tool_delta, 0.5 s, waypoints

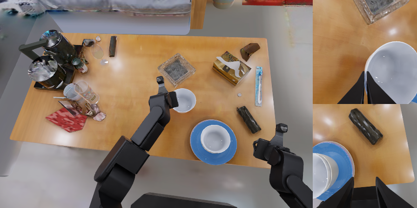R 312 790 132, -4 89 45, 94 19 -29, 35. L -30 814 344, 19 90 39, 97 -24 8, 3. Base. Camera 932, -10 92 38, 99 11 0

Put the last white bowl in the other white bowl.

R500500500500500500501 L473560430492501515497 B500500500
